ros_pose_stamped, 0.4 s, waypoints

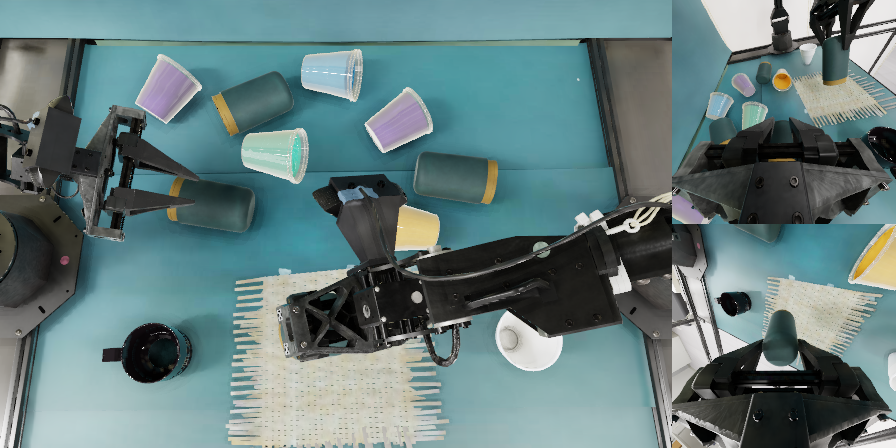R -94 11 160, -5 41 -91, 22 -89 -41, 56. L 71 184 137, -7 -93 -36, -99 12 -12, 24. Camera -129 4 677, 28 0 -96, 0 -100 0
right_pose: {position: {x: -0.0939, y: 0.0109, z: 0.1598}, orientation: {x: -0.971, y: -0.116, z: 0.002, w: 0.209}}
right_gripper: {position: 0.0563}
left_pose: {position: {x: 0.0713, y: 0.1842, z: 0.1373}, orientation: {x: 0.521, y: -0.640, z: 0.410, w: 0.388}}
left_gripper: {position: 0.0243}

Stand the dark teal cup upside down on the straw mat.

right_pose: {position: {x: -0.1601, y: 0.0464, z: 0.1377}, orientation: {x: -0.984, y: -0.168, z: 0.000, w: 0.053}}
right_gripper: {position: 0.0530}
left_pose: {position: {x: 0.0659, y: 0.2547, z: 0.0956}, orientation: {x: 0.530, y: -0.686, z: 0.400, w: 0.299}}
left_gripper: {position: 0.0253}
